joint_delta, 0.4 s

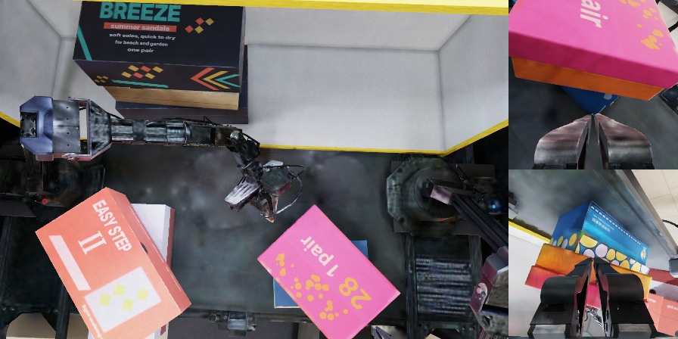R joints 82 32 -4 -35 108 123, -317 -309 112, 71 44 -55, -66 69 -30, 0. L joints 11 27 2 -66 55 83, -74 -69 113, -69 -44 -57, -67 67 30, 0. Camera -147 -29 989, 20 1 -98, 4 -100 0

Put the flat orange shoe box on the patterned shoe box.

R501505503488501503500 L492498499501499501500
